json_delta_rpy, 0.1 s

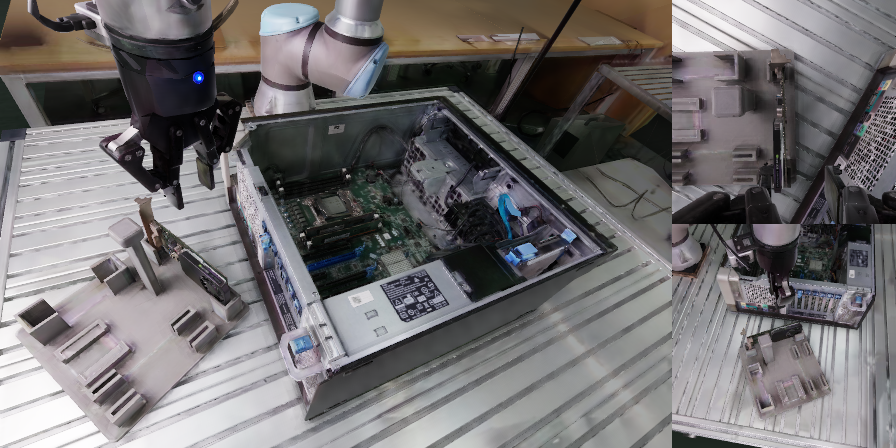R 411 -263 209, -2 -3 -100, -49 87 -1, 39. Camera 721 -273 495, -55 38 -74, 42 90 15

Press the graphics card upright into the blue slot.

{"arm": {"position": {"x": 2.0, "y": -2.1, "z": -10.6}}}
